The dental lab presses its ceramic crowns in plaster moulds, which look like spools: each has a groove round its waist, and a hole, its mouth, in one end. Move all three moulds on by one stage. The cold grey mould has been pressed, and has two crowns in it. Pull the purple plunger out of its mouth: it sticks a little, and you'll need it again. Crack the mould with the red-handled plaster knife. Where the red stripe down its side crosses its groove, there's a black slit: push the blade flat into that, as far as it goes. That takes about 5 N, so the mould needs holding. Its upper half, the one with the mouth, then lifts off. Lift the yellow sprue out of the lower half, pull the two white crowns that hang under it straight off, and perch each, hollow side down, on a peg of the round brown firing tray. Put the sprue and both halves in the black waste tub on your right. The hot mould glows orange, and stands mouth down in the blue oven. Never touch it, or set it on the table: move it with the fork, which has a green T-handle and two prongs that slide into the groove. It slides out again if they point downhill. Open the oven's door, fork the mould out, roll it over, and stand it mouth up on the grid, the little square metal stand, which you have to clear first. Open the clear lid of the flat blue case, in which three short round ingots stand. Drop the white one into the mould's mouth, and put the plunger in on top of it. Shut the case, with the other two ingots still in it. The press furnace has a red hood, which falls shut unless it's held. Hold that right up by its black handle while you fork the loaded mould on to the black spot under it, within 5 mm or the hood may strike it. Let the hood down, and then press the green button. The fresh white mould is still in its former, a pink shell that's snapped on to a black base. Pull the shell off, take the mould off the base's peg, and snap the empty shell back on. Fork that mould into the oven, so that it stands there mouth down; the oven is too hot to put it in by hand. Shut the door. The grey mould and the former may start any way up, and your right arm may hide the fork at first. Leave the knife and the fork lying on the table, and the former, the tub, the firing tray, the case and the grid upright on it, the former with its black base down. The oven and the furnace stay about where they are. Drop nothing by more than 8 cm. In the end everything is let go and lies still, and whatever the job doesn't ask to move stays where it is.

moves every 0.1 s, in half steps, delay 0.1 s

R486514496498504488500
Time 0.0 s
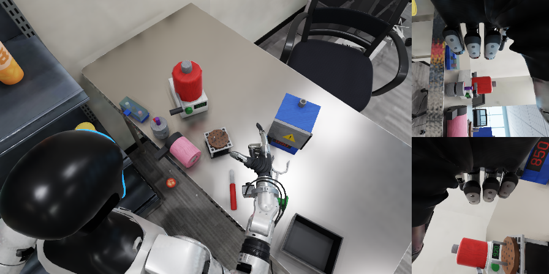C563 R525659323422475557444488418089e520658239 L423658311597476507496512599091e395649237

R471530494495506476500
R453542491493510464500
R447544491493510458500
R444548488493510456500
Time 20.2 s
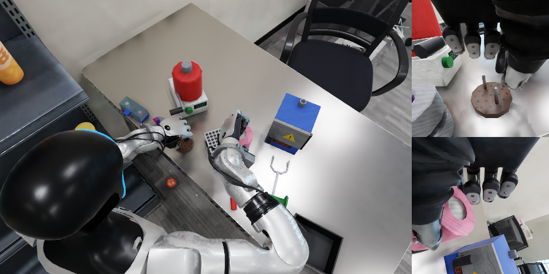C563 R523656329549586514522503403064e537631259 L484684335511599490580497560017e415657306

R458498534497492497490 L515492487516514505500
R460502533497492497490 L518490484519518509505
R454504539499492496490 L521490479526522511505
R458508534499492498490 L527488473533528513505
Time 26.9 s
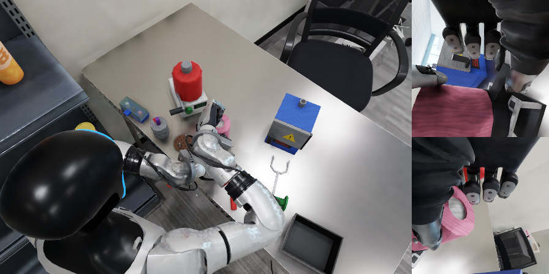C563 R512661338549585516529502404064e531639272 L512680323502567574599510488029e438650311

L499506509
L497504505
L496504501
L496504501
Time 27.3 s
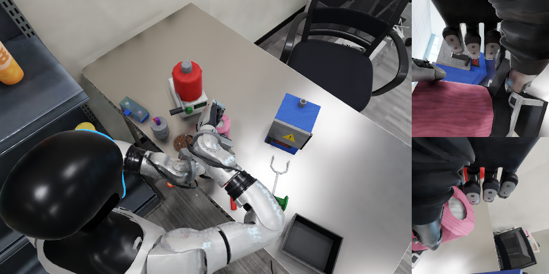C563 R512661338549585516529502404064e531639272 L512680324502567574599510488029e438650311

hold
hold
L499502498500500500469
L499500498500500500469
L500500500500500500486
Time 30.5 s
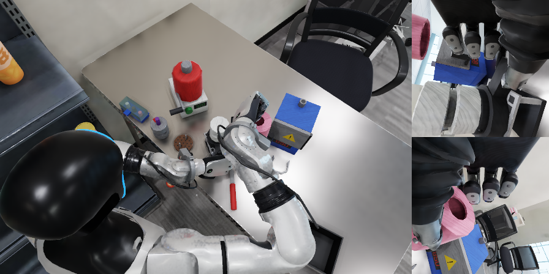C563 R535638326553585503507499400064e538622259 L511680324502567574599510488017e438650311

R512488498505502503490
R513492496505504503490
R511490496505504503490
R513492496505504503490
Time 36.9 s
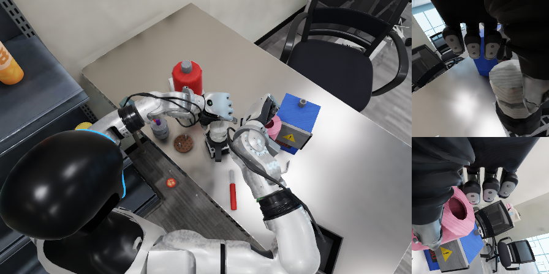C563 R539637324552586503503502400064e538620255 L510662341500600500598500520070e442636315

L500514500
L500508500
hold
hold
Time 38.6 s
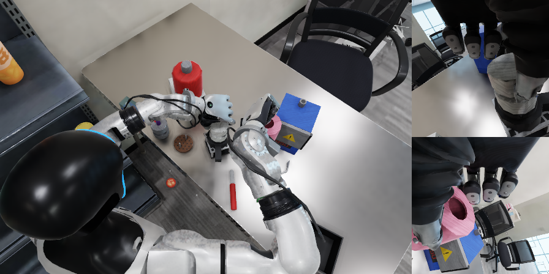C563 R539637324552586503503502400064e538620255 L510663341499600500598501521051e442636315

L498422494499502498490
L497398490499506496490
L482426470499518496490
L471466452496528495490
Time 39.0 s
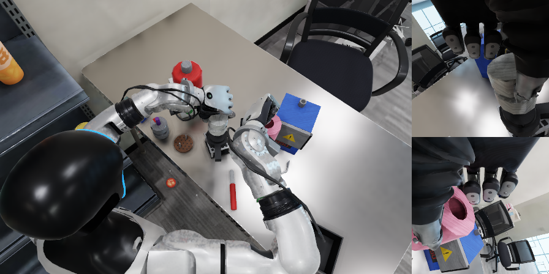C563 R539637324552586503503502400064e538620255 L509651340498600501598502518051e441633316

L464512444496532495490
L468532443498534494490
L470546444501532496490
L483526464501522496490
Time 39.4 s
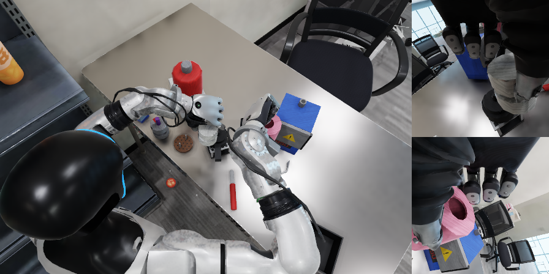C563 R539637324552586503503502400064e538620255 L502657331497600499600503501051e434638317

L486530467501520496490
L482544470501518496490
L474562464501522496490
L483562472501518496490
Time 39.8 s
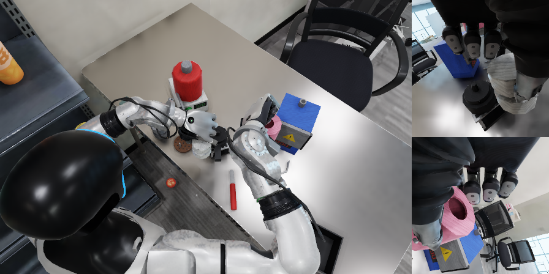C563 R539637324552586503503502400064e538620255 L498666326498600499599502490051e430644315

L490554480501514498490
L496548489501508498490
L498540492
L498532494
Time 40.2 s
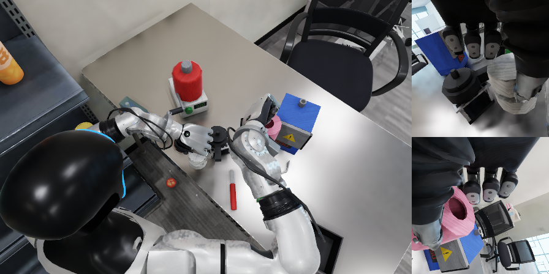C563 R539637324552586503503502400064e538620255 L496675323499600500599501483051e427648314

L499524496
L501520498499502498490
L501518498
L501518498
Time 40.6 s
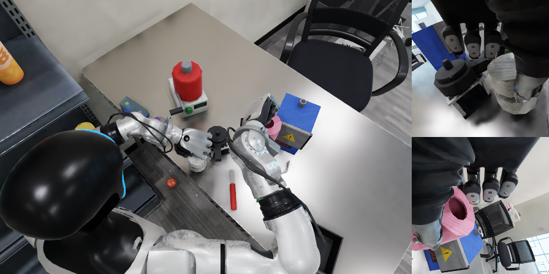C563 R539637324552586503503502400064e538620255 L496679323499600501598501483051e426650313

L501516496
L501516496
L501514498
L501508498
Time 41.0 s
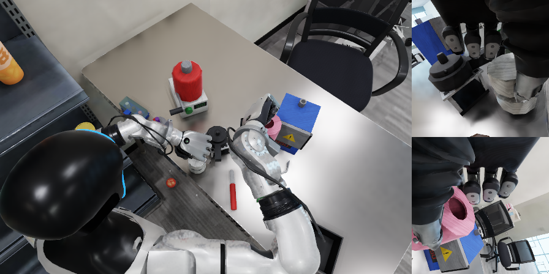C563 R539637324552586503503502400064e538620255 L496682323498600501598502483051e426651312

L503502497
L503500495
L501500498
hold
hold
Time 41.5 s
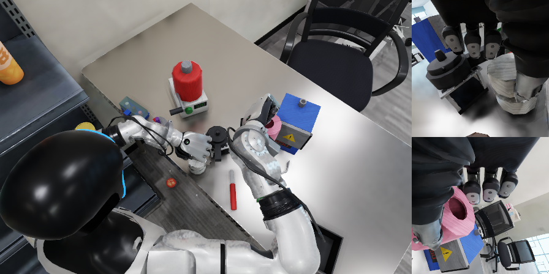C563 R539637324552586503503502400064e538620255 L496682322499600501598501482051e426651312

hold
hold
hold
hold
hold
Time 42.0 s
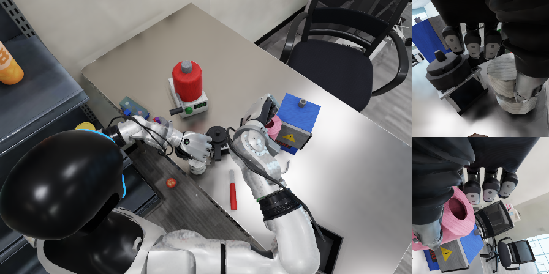C563 R539637324552586503503502400064e538620255 L496683322499600500598501483051e426652312

hold
L499504498
L499512498499500498490
L500510500
L501512502
L500514500
L498514499502500499490
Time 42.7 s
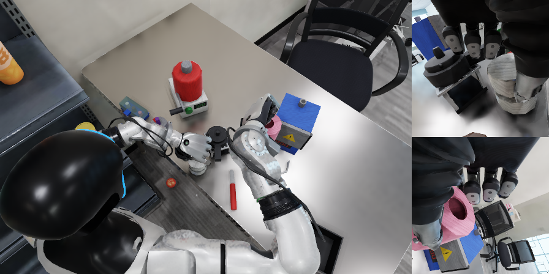C563 R539637324552586503503502400064e538620255 L496684322501600499598499483051e426652311

L498510499
L500504500
hold
hold
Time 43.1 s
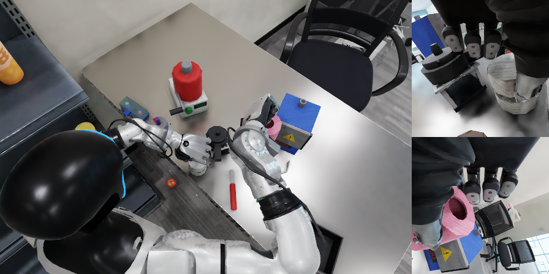C563 R539637324552586503503502400064e538620255 L496685322501600499599499483051e426653311

L500502500500502500523
L499502498500502500523
L498502499500502500516
hold
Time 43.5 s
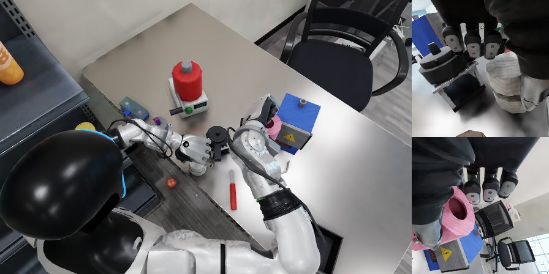C563 R539637324552586503503502400064e538620255 L496686322501600500598499482068e426653311

hold
hold
hold
R482508510 L501480502
R465516517 L500462500
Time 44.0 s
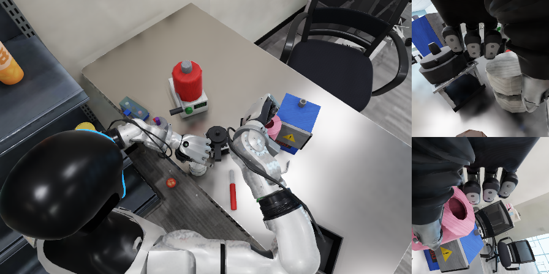C563 R538637324551586504503502400064e538621257 L495685322501600500598499482068e425653311

R446528527 L494454502494492494500
R441534526 L486454502490484488500
R445532525 L483462505489482485500
R447532525 L483470505488480483500
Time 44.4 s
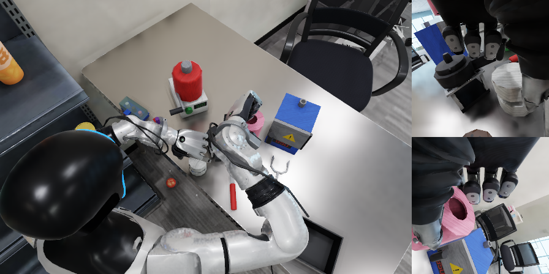C563 R527642330550586504504503400064e536628266 L493679323505600498599495489068e422653311

R442532528 L479478506488480481500
R436534530501502496490 L477482507488476481500
R442538530502504493490 L472480511485472477500
R444542528502502493490 L468478512484468474500
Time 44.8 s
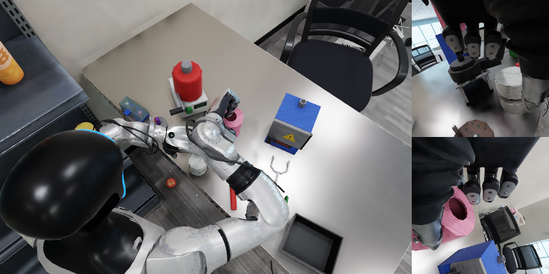C563 R516648335551586504503502400064e531634276 L488677325515598492599485503068e414656307

R464536519 L463476516483466472500
R488528508 L465474515482466470500
R501514502 L465472515482466470500
R496508501 L463474516482464470500
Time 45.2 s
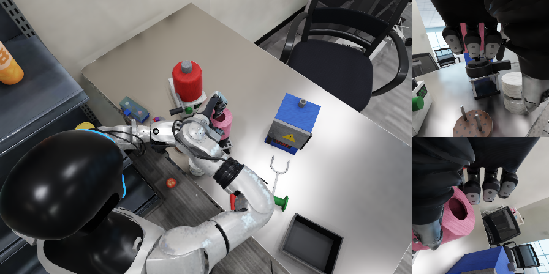C563 R512654337553585503502503400064e527638280 L481674327533594486592472526068e406659300

R496502501 L461474516482464470500
R496502501 L461476516483464472500
R496502501 L459476517483464472500
L459478517483464472500
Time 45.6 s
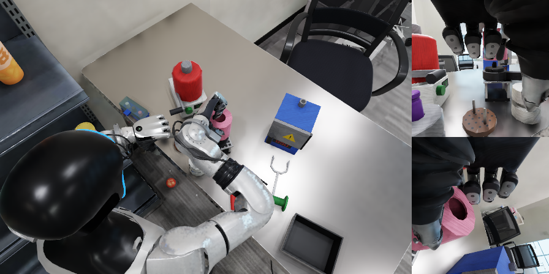C563 R512654337553585504503503400064e527639279 L474671330550585486579461548068e400662292

L459478517483464472500
L460480514483466472500
L460480512483466472500
L460482512483466472500
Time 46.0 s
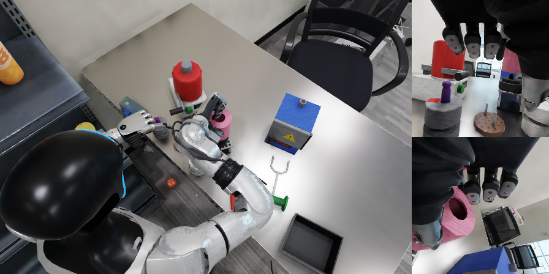C563 R512654337553585504503503400064e527639280 L466668333566575491559456567068e397664284

Re502490501 L458482513481464472500
Re504488501 L460484512482466474500
L473490506486478483500
L476492505489480485500
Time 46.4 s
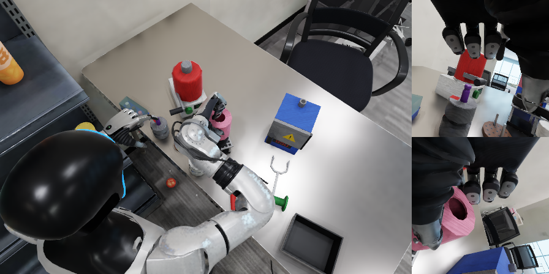C563 R512654337553585504503503400064e527638280 L460665336577563499538456581068e397665277

L478494503490482486500
L477496501487480485500
L483498499491486490500
L487500498491488490500
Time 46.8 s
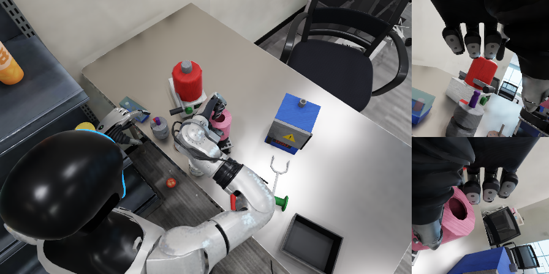C563 R512654337553585504503503400064e527638280 L456663337582557505525457587068e397666274

L487502498491490492500
L487502498491488490500
L485502498491488490500
L489502497491490490500
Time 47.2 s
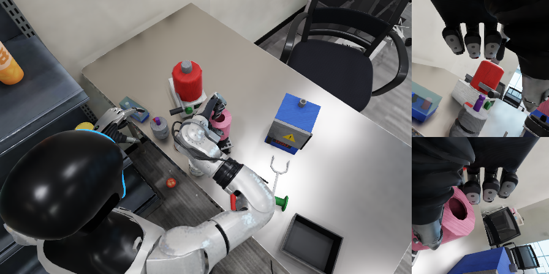C563 R512654337553585504503503400064e527637280 L453663338585552509516459590068e398667272

L493504496493496496500
L498506492
L501508491
L503508491
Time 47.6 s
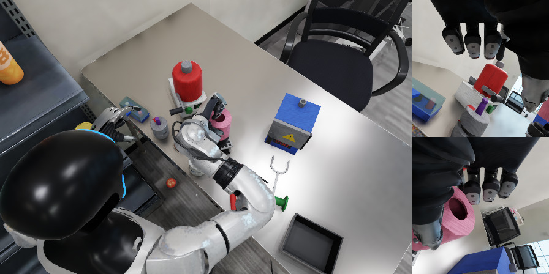C563 R512654337553585504503503400064e527637280 L452662339586550511513460591068e398667271

L501508491
L503508491
L504508493
L503504495
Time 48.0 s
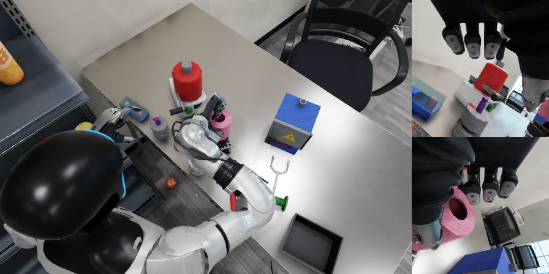C563 R512654337553585504503503400064e527637280 L452663338586551510513461591068e398667270

L501504498
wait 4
R500506500
R499510502
R499516502
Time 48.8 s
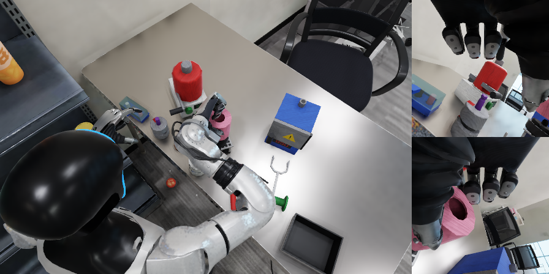C563 R512654337553585505504503400064e527638280 L452663338586551509514461591068e398667270

R501516502
R501518502
R501518502
R500522500
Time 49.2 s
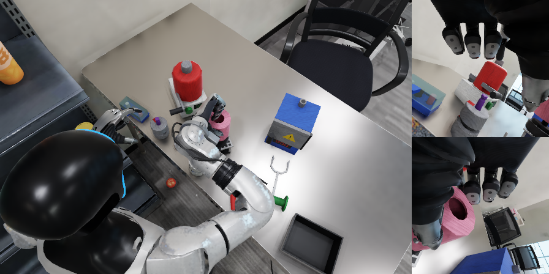C563 R511656338553585505504503400064e527639279 L452663338586551509514461591068e398667270

R502520499
R502520499
R502520499498502501490
R501520498
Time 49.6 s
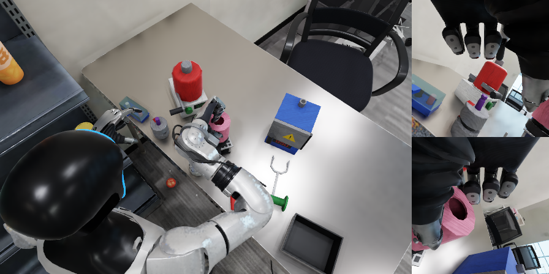C563 R512659338553585504503503400064e527640279 L452663338586551509514461591068e398667270

R499518498496500501490
R501520496
R500524494494502500490
R501526491492502500490
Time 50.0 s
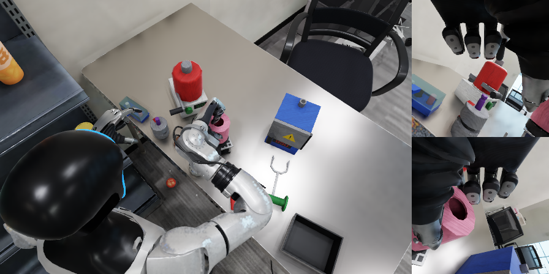C563 R511661337552585504504502400064e526641279 L452663338586551509514461591068e398667270

R502522493492502500490
R502522493491500499490
R502522493491500499490
R501520491491502499490
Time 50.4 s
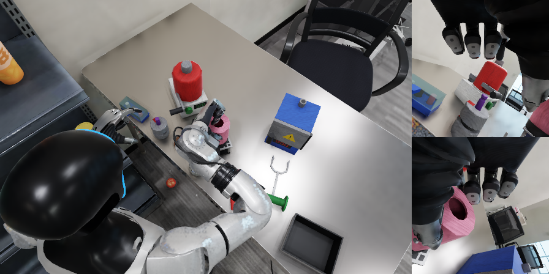C563 R511661338552585504504502400064e526641279 L452663338586551509514461591068e398667270

R501520491491502499490
R500520492491502499490
R500520492492500500490
R500520492492500500490
R501520491491500499490
R502516493494500500490
R502510493
R501506496496500499490
R501500496
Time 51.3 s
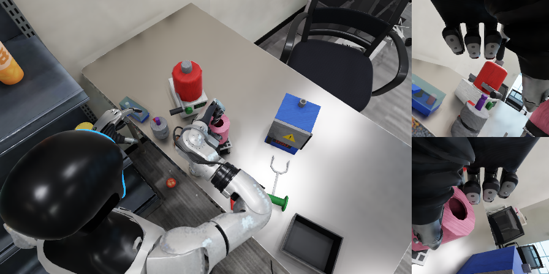C563 R511661338552585504504502400064e526641279 L452663338586551509514461591068e398667270

R499496498498500501490
R500492500500500500490
R500478500
R500466500
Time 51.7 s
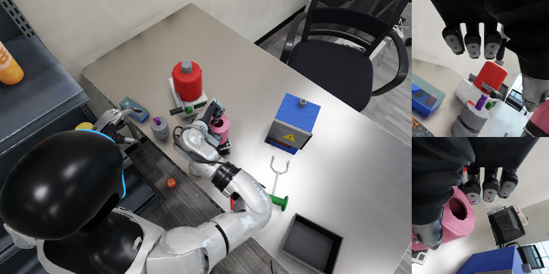C563 R511660337552585503504501400064e526640279 L452663338586551509514461591068e398667270

R500472500
R500486500
R500496500
R502496499
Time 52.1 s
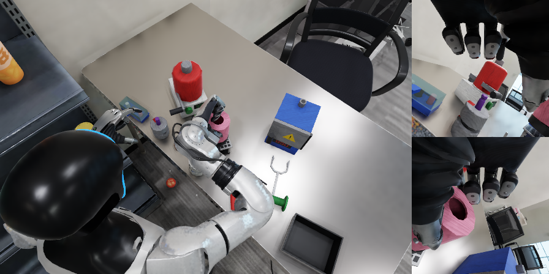C563 R511657337552585503504501400064e527639280 L452663338586551509514461591068e398667270

R502496499
R500496500
hold
hold
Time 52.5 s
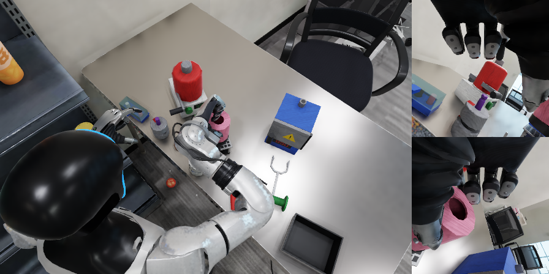C563 R511657337552585503503501400064e527639280 L452663338586551509514461591068e398667270

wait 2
R498496501
R500494500
R500488500
R500484500
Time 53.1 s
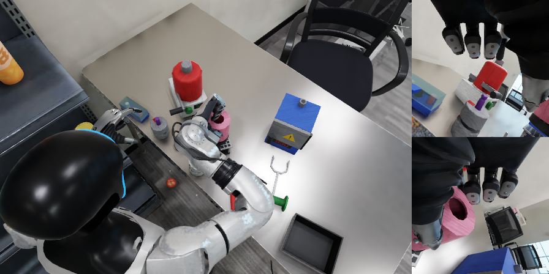C563 R511656338552585503504502400064e527638280 L452663338586551509514461591068e398667270

R517484516500496500490
R535488531500492500490
R554496546500488500490
R561504555498484501490
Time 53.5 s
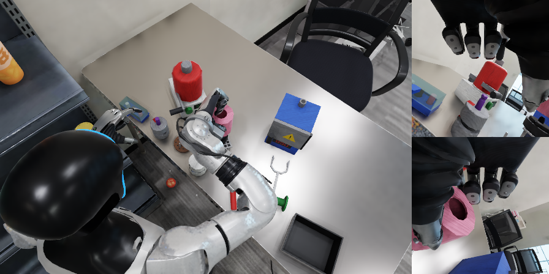C563 R515653342552585507509503400064e528635279 L452663338586551509514461591068e398667270

R558508551498484501490
R555522550498486501490
R555536550498486501490
R553544544498488499490
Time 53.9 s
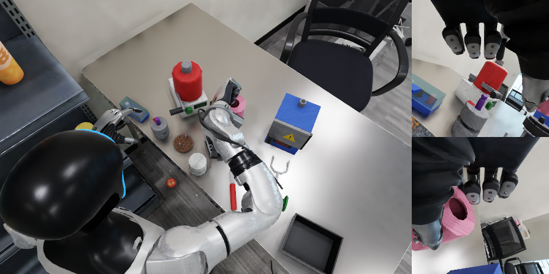C563 R525655351551585512518503402064e529633279 L452663338586551509514461591068e398667270

R542558533497490497490
R530562522497494497490
R524560516
R521548508
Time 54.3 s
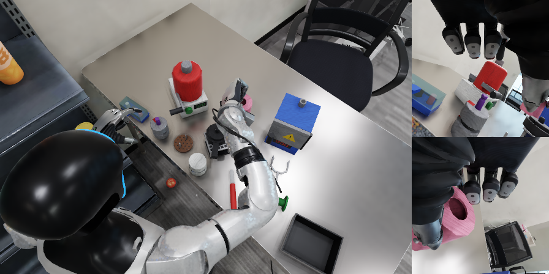C563 R529664356550585515524502403064e528635281 L452663338586551509514461591068e398667270

R518540505499500498490
R513536502
R511536501
R511530501
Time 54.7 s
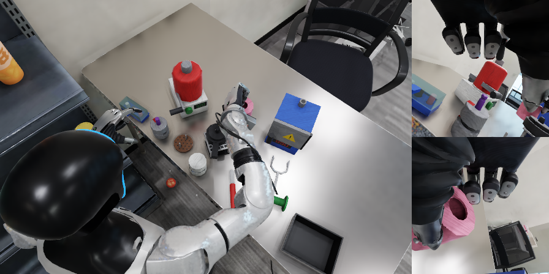C563 R530670358550585515525502403064e526637281 L452663338586551509514461591068e398667270

R508520500
R508520498
R505522496
R505526496
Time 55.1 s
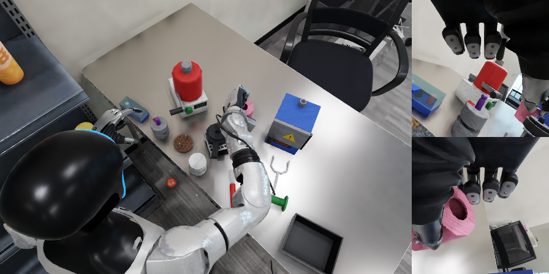C563 R531672358550585515525503403064e525638282 L452663338586551509514461591069e398667270

R505524496
R505520496
R507514496
R505510496
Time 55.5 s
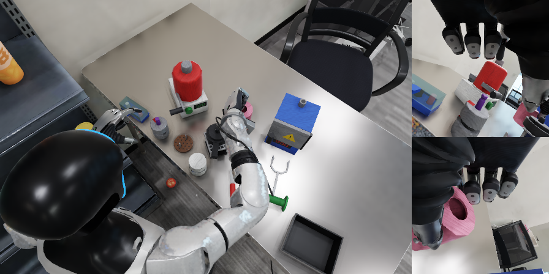C563 R531675358551585515525503403064e525639282 L452663338586551509514461591069e398667270

R505510496
R505510496
R505510496
R503506497
